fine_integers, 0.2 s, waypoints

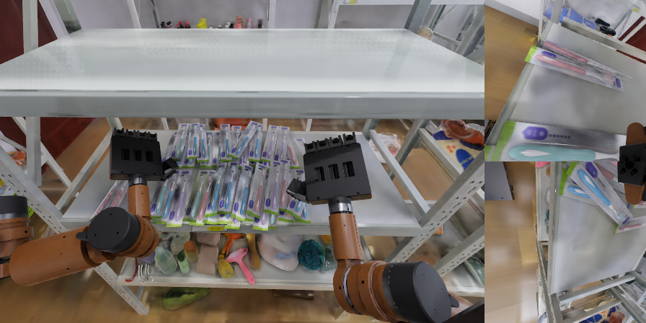R 533 -267 146, 42 -30 -85, -59 62 -51, 47, tips -96 -74 149, -100 -121 152, -76 -139 151, -37 -90 44, -18 -109 36. L 690 261 92, 37 31 -88, 60 64 48, 51, tips -97 74 149, -105 127 149, -80 144 148, -36 90 43, -18 109 35. Base. Head -6 42. Camera 94 -6 605, 74 -7 -67, -10 -99 -1
53273,-26740,14645,-10648,25675,-6616,4674,-9567,-7380,14909,-10037,-12110,15249,-7632,-13897,15082,-3687,-9029,4367,-1831,-10882,3616,68982,26086,9173,10537,26305,6416,5140,-9728,7385,14922,-10516,12659,14942,-8033,14383,14796,-3645,9020,4300,-1815,10895,3515,0,0,0,-1030,7289

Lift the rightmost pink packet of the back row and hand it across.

53258,-26790,14603,-10654,25662,-6637,4579,-9594,-7241,15039,-9983,-12042,15238,-7571,-13814,15072,-3754,-9066,4241,-1845,-10886,3578,68575,24431,9195,9847,26661,6514,5056,-9742,7380,14928,-10564,12719,14946,-8106,14480,14803,-3710,9070,4207,-1860,10932,3451,694,719,134,-999,7283
